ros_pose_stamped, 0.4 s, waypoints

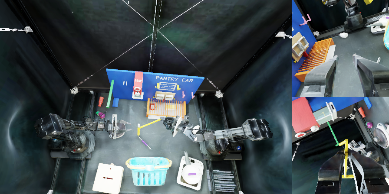R 106 -71 277, 59 77 -24, -39 2 -92, 4. L 82 123 183, 1 -100 -5, -96 1 -27, 25. Camera -231 66 1244, 45 -4 -89, 1 -100 5
right_pose: {position: {x: 0.1060, y: -0.0713, z: 0.2771}, orientation: {x: -0.692, y: 0.372, z: -0.100, w: 0.610}}
right_gripper: {position: 0.0038}
left_pose: {position: {x: 0.0819, y: 0.1230, z: 0.1829}, orientation: {x: 0.439, y: -0.577, z: 0.551, w: 0.413}}
left_gripper: {position: 0.0252}

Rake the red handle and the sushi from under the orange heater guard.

right_pose: {position: {x: 0.1111, y: -0.0913, z: 0.2471}, orientation: {x: -0.632, y: 0.523, z: -0.037, w: 0.571}}
right_gripper: {position: 0.0000}
left_pose: {position: {x: 0.0815, y: 0.1230, z: 0.1832}, orientation: {x: 0.441, y: -0.576, z: 0.548, w: 0.416}}
left_gripper: {position: 0.0259}
